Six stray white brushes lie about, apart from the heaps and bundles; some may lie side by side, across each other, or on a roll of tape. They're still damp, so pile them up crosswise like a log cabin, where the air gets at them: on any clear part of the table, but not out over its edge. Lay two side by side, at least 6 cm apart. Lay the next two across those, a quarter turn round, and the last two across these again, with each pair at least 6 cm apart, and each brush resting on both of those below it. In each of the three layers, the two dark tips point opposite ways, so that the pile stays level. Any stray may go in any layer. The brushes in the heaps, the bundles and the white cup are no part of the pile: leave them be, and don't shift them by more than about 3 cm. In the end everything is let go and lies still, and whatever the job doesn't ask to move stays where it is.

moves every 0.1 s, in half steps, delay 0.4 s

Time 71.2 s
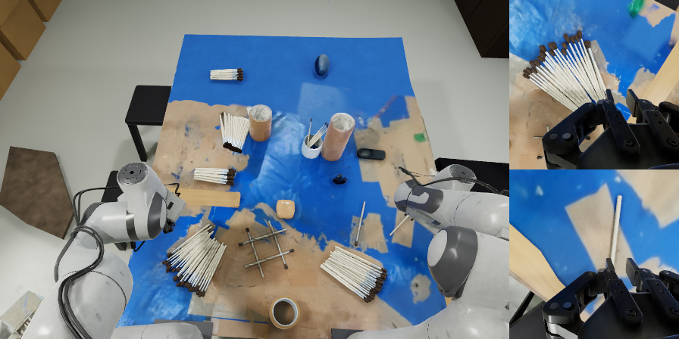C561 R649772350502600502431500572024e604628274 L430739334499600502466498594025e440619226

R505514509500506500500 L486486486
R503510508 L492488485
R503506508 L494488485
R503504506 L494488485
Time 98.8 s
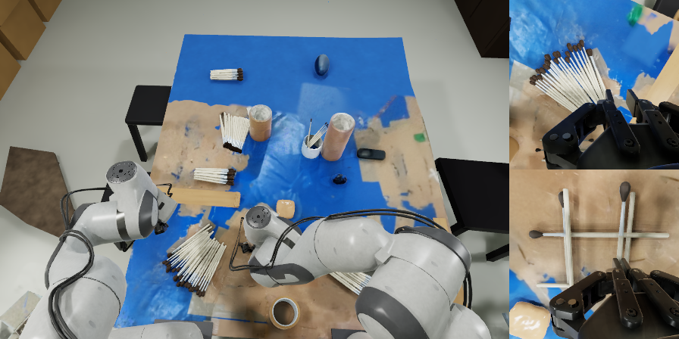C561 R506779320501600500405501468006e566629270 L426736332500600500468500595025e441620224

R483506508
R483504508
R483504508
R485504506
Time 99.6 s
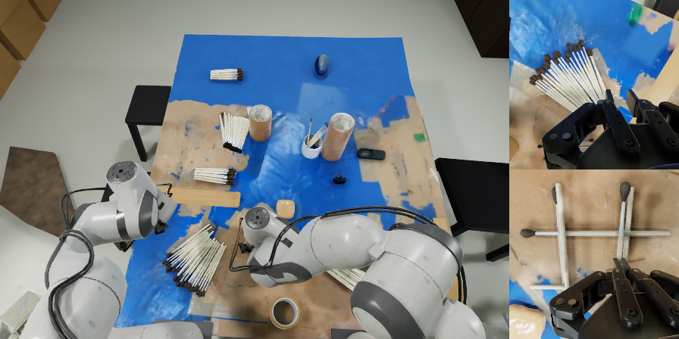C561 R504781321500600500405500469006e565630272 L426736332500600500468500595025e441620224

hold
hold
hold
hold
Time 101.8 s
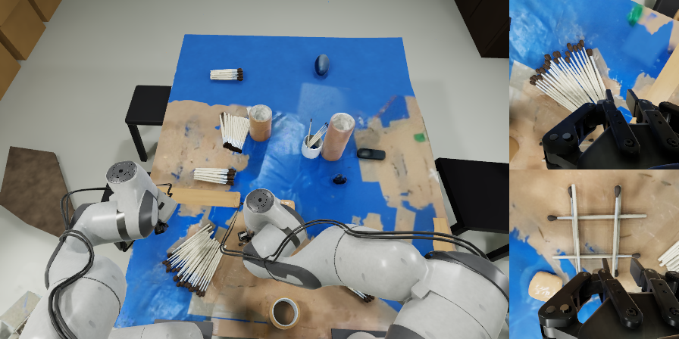C561 R506754325499600501404499471035e573622255 L426736332500600500468500595025e441620224

R513508480494496501500
R512504482494496501500
R508500487
R507496491
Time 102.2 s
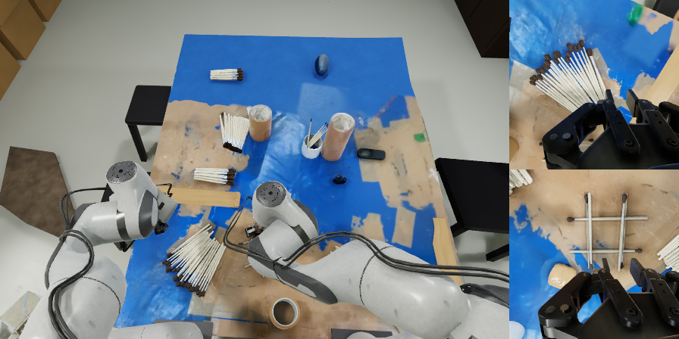C561 R512743324499600503404500470035e579619243 L426736332500600500468500595025e441620224

R503494494
R501496496
hold
hold
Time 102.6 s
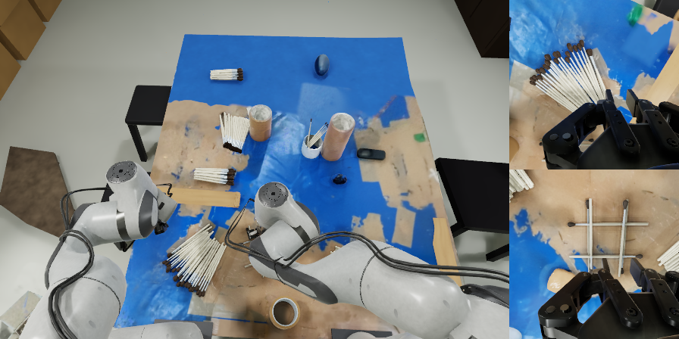C561 R513744322499600500405499469035e579619243 L426736332500600500468500595025e441620224

hold
hold
hold
hold
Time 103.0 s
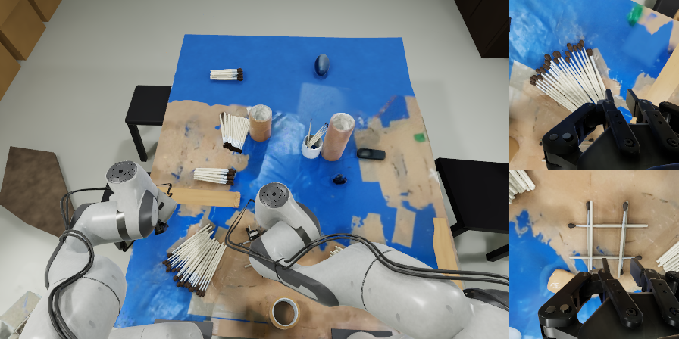C561 R513743321499600500405499469035e579618242 L426736332500600500468500595025e441620224

hold
hold
hold
hold
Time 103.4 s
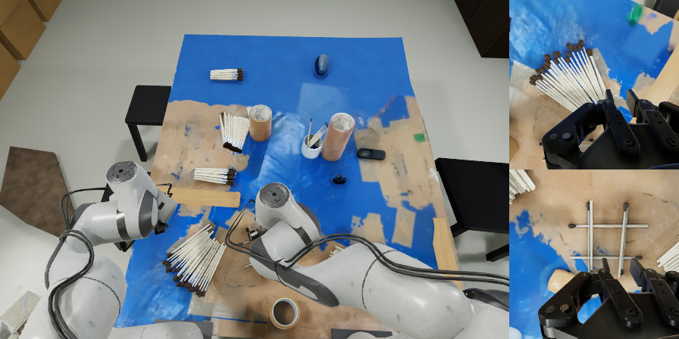C561 R513743321499600500405499469035e579618242 L426736332500600500468500595025e441620224

hold
hold
hold
hold
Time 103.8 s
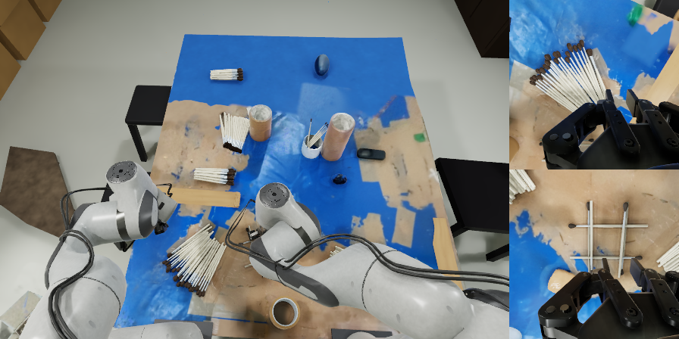C561 R513743321499600500405499469035e579618242 L426736332500600500468500595025e441620224

hold
hold
hold
hold
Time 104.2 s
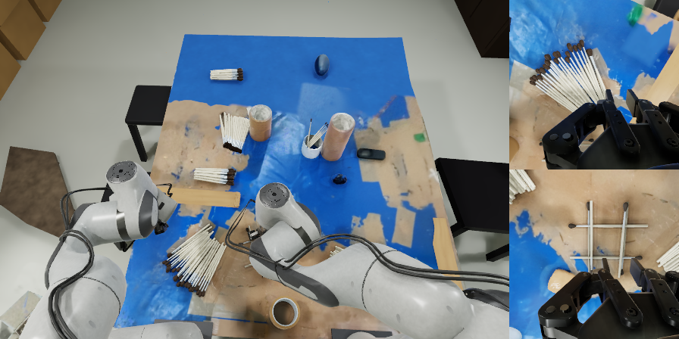C561 R513743321499600500405499469035e579618242 L426736332500600500468500595025e441620224

done
